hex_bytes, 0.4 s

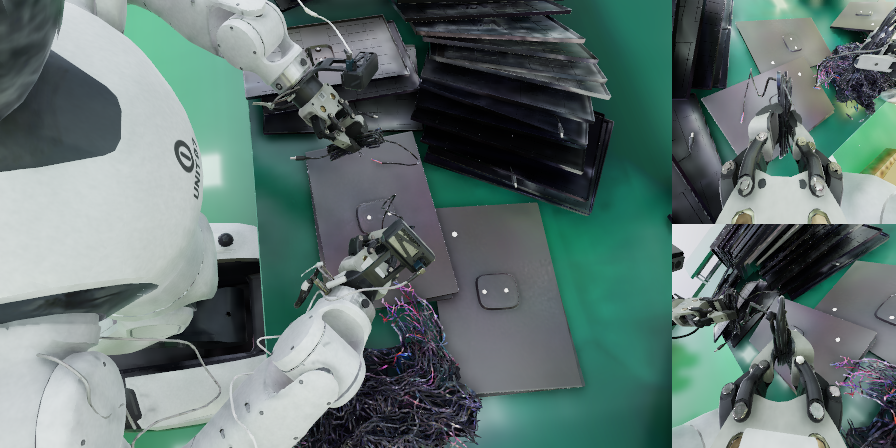R 84 650 218, 43 39 81, 69 43 -57, 7. L 35 665 394, 69 53 -50, -40 -30 -87, 7. Camera 867, 0 94 34, 100 0 0

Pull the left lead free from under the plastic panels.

58D8AA93A65A54091AFFF5CD7E29488CE4A4722FFF
